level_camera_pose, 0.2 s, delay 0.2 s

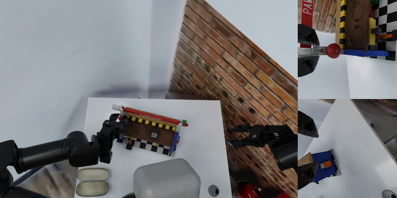R 405 1019 271, -55 81 22, -53 -13 -84, 56. L -113 1002 362, 17 70 69, -97 1 23, 22. Camera 1248, 2 91 41, 100 -2 0
R601755318445581522447487416056 L472751340517570569403501523022

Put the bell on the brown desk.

L471751340518571568403500525000
